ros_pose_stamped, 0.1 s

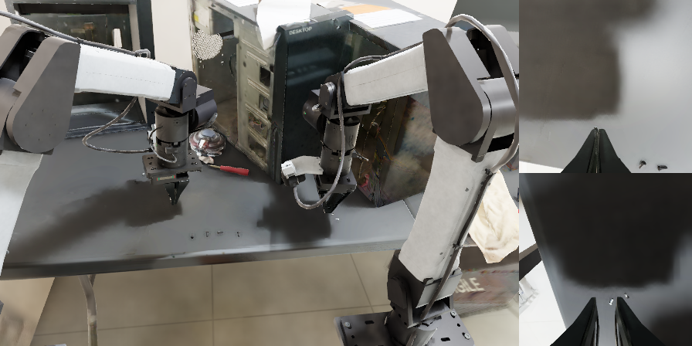R 258 -250 54, -8 -2 -100, 99 -13 -7, 16. L 310 61 45, -7 6 -100, 27 -96 -8, 2. Camera -259 -1 553, 77 -15 -62, -14 -99 7
right_pose: {position: {x: 0.2579, y: -0.2503, z: 0.0540}, orientation: {x: -0.750, y: -0.660, z: 0.034, w: 0.019}}
right_gripper: {position: 0.0160}
left_pose: {position: {x: 0.3102, y: 0.0612, z: 0.0448}, orientation: {x: -0.989, y: -0.138, z: 0.032, w: 0.037}}
left_gripper: {position: 0.0021}

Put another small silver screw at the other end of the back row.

right_pose: {position: {x: 0.2735, y: -0.2753, z: 0.0507}, orientation: {x: -0.620, y: -0.785, z: 0.004, w: -0.001}}
right_gripper: {position: 0.0155}
left_pose: {position: {x: 0.2981, y: 0.0394, z: 0.0448}, orientation: {x: -1.000, y: -0.014, z: 0.003, w: 0.006}}
left_gripper: {position: 0.0000}
